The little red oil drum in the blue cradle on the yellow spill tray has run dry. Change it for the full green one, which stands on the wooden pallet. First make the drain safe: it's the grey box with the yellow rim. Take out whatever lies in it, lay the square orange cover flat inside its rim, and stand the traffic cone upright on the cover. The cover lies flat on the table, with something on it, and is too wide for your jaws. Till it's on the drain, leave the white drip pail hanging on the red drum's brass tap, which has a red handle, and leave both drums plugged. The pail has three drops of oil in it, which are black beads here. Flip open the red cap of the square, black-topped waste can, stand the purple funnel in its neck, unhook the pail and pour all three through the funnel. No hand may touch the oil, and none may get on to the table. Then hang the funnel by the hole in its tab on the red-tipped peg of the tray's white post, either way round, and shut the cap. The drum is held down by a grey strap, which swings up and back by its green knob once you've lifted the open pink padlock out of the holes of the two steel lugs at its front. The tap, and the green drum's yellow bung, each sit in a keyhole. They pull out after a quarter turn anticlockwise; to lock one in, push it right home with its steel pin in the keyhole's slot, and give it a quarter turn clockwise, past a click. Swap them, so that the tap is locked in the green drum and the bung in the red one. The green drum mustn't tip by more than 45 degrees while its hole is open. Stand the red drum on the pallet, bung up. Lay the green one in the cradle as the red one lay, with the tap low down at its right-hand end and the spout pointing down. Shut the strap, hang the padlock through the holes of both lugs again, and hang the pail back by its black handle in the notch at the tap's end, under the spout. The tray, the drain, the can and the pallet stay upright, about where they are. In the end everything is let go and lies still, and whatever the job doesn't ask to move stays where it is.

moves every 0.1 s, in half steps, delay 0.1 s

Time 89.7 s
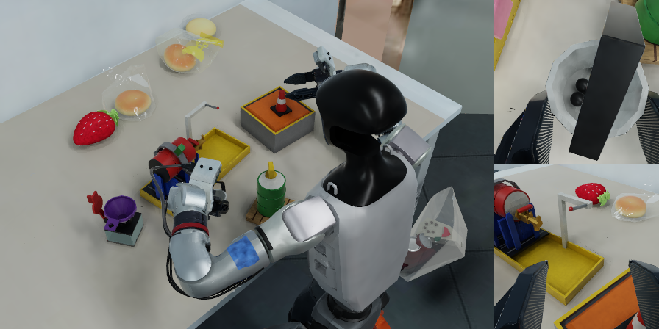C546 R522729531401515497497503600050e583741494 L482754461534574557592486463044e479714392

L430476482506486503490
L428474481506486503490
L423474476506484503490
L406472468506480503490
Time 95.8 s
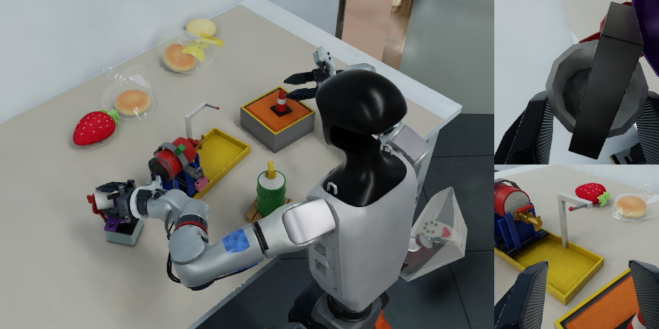C546 R522729531401515497497503600050e583741494 L424743457413533536514587453044e477718401

L509496505489502547490
L509492505492502543490
L509486505494502544490
L507488505496502530490
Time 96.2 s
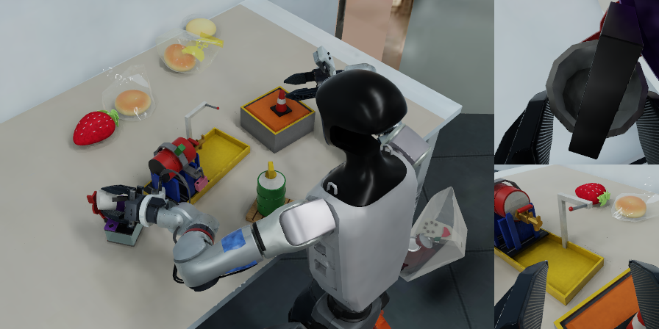C546 R522729531401515497497503600050e583741494 L425743458407513535492585448044e477723404

L506490503497502518490
L505492505499502508490
L507494507
L507496509
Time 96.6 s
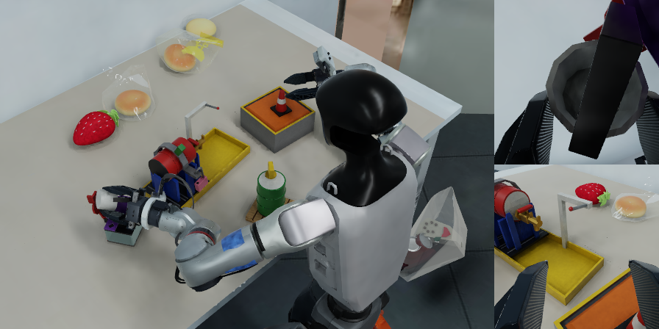C546 R522729531401515497497503600050e583741494 L425743457406506535485583446044e478724405

L507492509
L503494507e505508497
L501496504e503508494
L499496504
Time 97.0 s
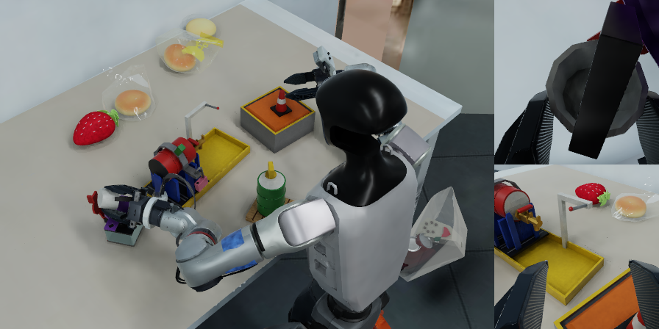C546 R522729531401515497497503600050e583741494 L426743458407505535484582446044e478725405

L500496502
hold
hold
hold
